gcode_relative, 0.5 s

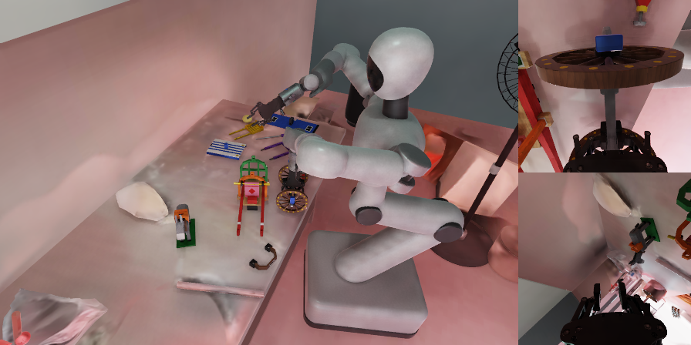R 491 -71 349, 79 45 -42, -58 31 -76, 26. L 317 27 77, 1 0 -100, -100 0 -1, 12. Camera 349 975 1016, 8 -74 -66, -99 -11 0

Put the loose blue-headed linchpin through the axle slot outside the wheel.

T1 G91 G1 X0.0 Y0.0 Z0.0 A0.0 B0.0 C0.0 S25.4
T2 G91 G1 X-0.1 Y0.9 Z-9.6 A0.0 B0.0 C0.0 S0.0
